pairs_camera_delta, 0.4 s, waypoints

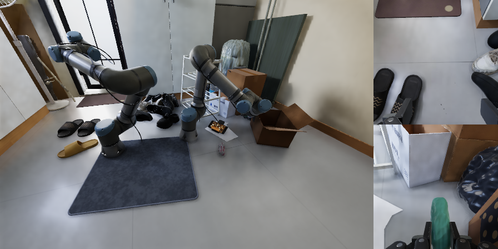R 484 -83 1128, 6 8 100, 98 -18 -5, 25. L -693 -346 1041, -17 49 86, 95 -14 27, 88. Camera 700, 0 -84 -54

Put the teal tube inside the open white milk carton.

R: position x=+8 y=-151 z=+11 rotation rx=-1.6 ry=-9.7 rz=-23.6 grip=-25
